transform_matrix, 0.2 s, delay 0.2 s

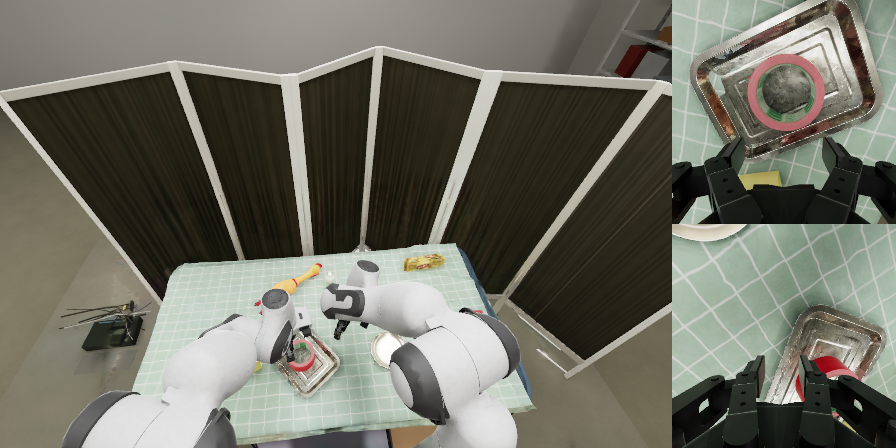R 429 -45 113, -18 26 -95, -85 44 28, 32. L 375 136 134, 3 2 -100, -95 -30 -4, 68. Camera -58 -17 1161, 70 -2 -71, -4 -100 0
right matrix: -0.491 -0.853 -0.177 0.429 -0.859 0.441 0.261 -0.045 -0.144 0.280 -0.949 0.113; gripper: 0.032
left matrix: 0.304 -0.952 0.033 0.375 -0.953 -0.303 0.021 0.136 -0.010 -0.038 -0.999 0.134; gripper: 0.068

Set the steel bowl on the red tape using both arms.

right matrix: -0.675 -0.710 -0.198 0.417 -0.716 0.567 0.408 -0.111 -0.178 0.417 -0.891 0.116
left matrix: 0.235 -0.972 0.000 0.383 -0.972 -0.235 -0.011 0.050 0.011 0.003 -1.000 0.127; gripper: 0.040
